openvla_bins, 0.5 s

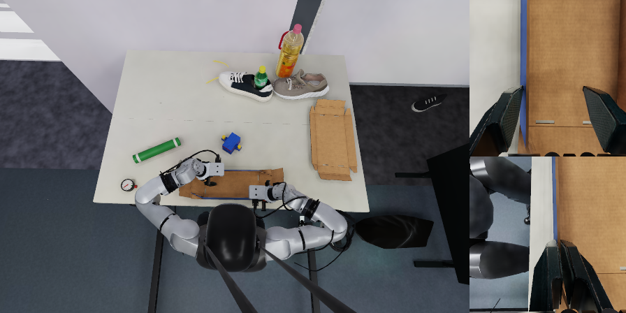R 75 166 947, -60 26 76, 1 -95 33, 2. L -79 83 976, 46 28 84, -1 95 -31, 59. Camera 1000, 2 -33 -95

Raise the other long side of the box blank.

127 129 128 127 127 127 0 129 106 134 128 129 129 51
